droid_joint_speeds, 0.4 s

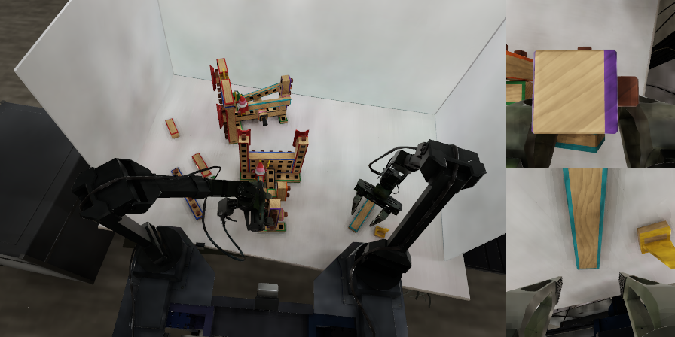R joints -18 17 43 10 60 10, 185 -312 57, -44 28 -85, -57 -82 3, 60. L joints -55 -6 54 -45 22 -110, 140 -7 130, 4 -50 -87, -100 -6 -1, 43. Camera -197 31 996, 50 3 -87, 7 -100 1

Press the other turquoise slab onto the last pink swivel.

[0.01, 0.06, 0.04, 0.02, -0.10, 0.00, 0.10, 0.00, 0.00, 0.00, 0.00, 0.00, 0.00, 1.00]
